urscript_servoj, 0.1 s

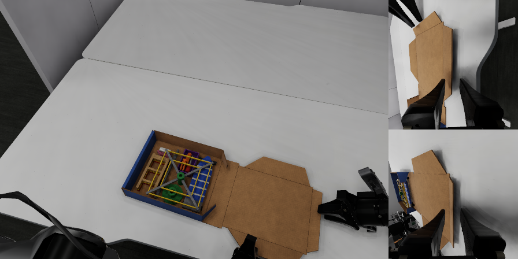R joints -30 121 -59 45 61 -55, 315 -316 25, 9 69 -72, -6 -72 -70, 28. L joints -87 133 -77 73 46 -48, 167 -149 24, 69 -26 -68, -69 5 -72, 27. Camera 5 -61 689, 57 15 -81, 25 -97 0
servoj([-0.5195, 2.1137, -1.0334, 0.7917, 1.0620, -0.9563]) # right
rq_move(183) # right
servoj([-1.5179, 2.3174, -1.3459, 1.2784, 0.7959, -0.8412]) # left
rq_move(185) # left

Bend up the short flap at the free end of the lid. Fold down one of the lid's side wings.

servoj([-0.4757, 2.0997, -1.0046, 0.8159, 1.0253, -0.9504]) # right
servoj([-1.5001, 2.3149, -1.3308, 1.2899, 0.7701, -0.8388]) # left
